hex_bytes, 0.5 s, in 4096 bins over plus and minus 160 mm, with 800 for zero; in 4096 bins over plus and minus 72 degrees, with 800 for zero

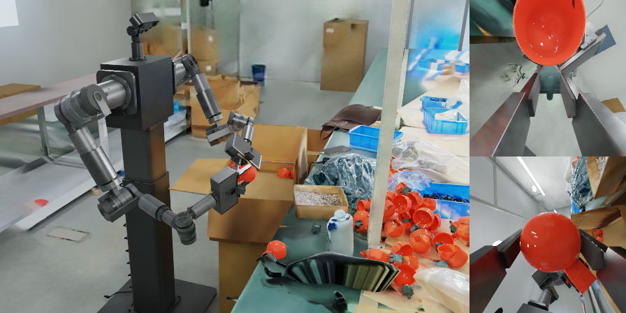R 47 637 1558, 71 -26 65, 4 94 33, 58. L 17 653 1603, -15 37 -92, -70 -70 -17, 21. Camera 1093, 0 34 94, 100 0 0

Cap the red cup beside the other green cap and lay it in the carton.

8177FC6AD7F17FE7ED0007E77CC67181C7E7804DF3
